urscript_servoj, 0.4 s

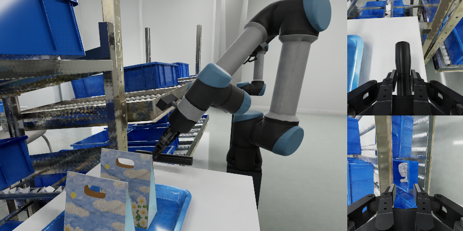R joints -88 -107 100 -81 -134 183, 21 -240 334, 69 0 -72, -72 0 -69, 32. L joints -132 -96 137 -155 -116 46, 272 939 73, 58 -2 -82, -5 -100 -1, 25. Camera 59 1494 346, 28 -92 -26, -96 -29 0
servoj([-1.5303, -1.8654, 1.7533, -1.4211, -2.3311, 3.1974]) # right
rq_move(160) # right
servoj([-2.3062, -1.6821, 2.3848, -2.6990, -2.0314, 0.7948]) # left
rq_move(181) # left

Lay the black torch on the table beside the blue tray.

rq_move(161) # right
servoj([-2.2469, -1.5632, 2.3801, -2.8321, -2.0669, 0.7816]) # left
rq_move(255) # left
